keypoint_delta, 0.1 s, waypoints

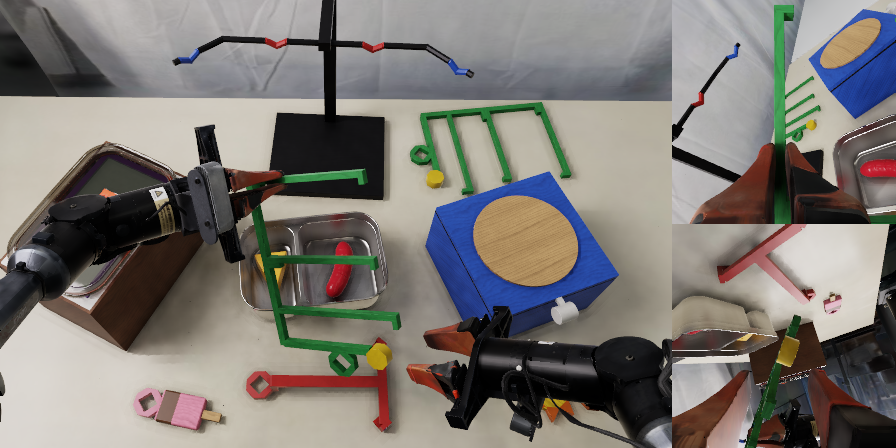R 112 680 213, -78 57 27, -48 -26 -84, 45. L -73 596 407, 86 24 45, 18 69 -70, 8. Camera 849, 0 86 50, 100 0 0

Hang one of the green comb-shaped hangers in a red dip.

R500517498482493481484461509 L502502500499493505501504494
